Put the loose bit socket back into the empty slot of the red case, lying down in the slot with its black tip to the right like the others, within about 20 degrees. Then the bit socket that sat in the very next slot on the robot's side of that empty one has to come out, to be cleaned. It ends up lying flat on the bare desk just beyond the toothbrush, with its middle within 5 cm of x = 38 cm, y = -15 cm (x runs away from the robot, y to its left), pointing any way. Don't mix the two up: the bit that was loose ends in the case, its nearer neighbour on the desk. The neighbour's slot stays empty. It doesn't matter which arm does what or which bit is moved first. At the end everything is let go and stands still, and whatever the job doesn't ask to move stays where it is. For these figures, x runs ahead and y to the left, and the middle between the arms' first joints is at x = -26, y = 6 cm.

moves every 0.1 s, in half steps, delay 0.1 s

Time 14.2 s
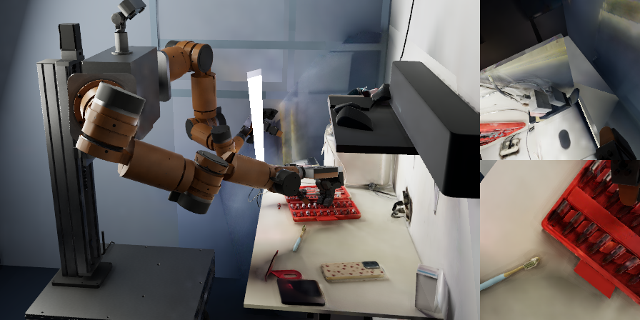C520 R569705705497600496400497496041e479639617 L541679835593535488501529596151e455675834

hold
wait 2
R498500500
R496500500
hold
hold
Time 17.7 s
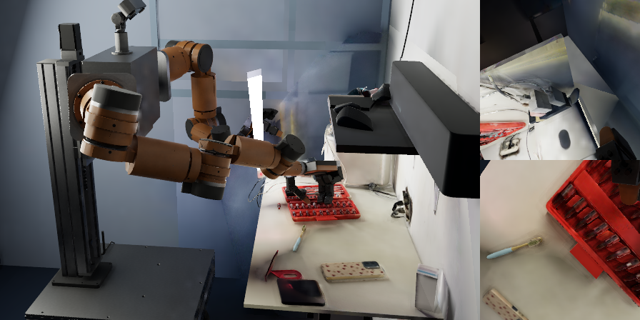C520 R570704705502598479402499483041e483629621 L541679835593535488501529596151e455675834

hold
hold
hold
hold
hold
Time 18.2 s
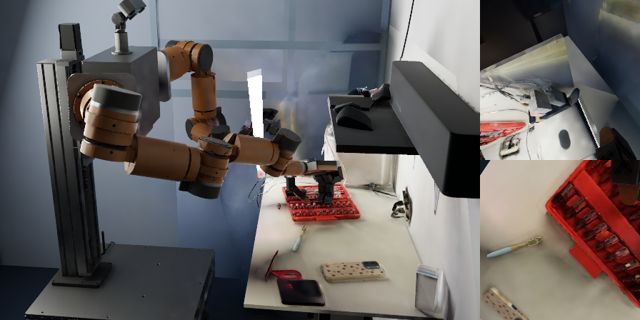C520 R570705705502598478402498482041e482629623 L541679835593535488501529596151e455675834

R498502502
hold
R500502500
R500504500
hold
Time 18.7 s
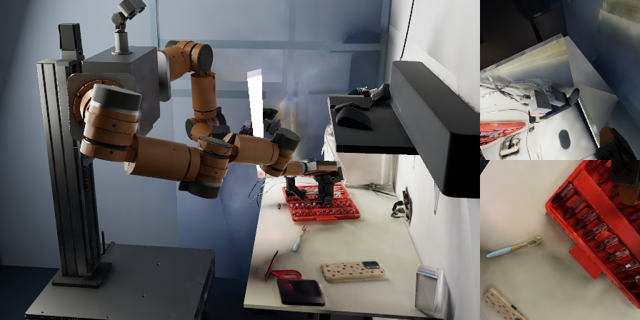C520 R570705705502598478402498482041e482629623 L541679835593535488501529596151e455675834

R500504500
hold
R500504500
R500504500
R498504500
